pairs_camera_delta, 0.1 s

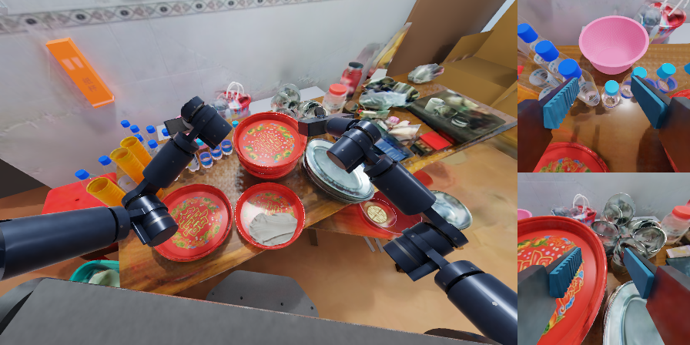R 196 -205 700, -21 -36 91, 97 -22 14, 45. L -262 -171 699, -35 -7 93, 89 -35 31, 55. Base. Head 7 53. Camera 715, 0 -61 -79

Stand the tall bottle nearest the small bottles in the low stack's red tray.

R: position x=+0 y=+0 z=+0 grip=-1 | L: position x=-44 y=-6 z=-15 rotation rx=-8.3 ry=+2.8 rz=-3.9 grip=+1 | base forward=+0 left=+0 turn_left=+0.0
